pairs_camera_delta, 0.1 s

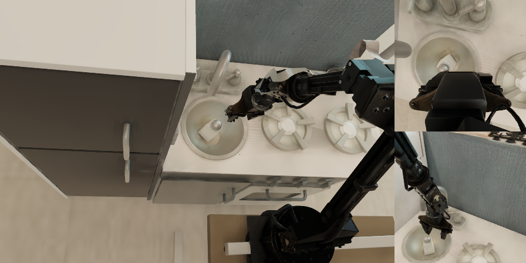R 96 -37 723, -30 23 93, 94 -11 33, 44. Camera 701, 19 -35 -92

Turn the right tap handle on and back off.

position x=+13 y=-12 z=-3 rotation rx=-2.6 ry=+2.5 rz=+8.3 grip=-1
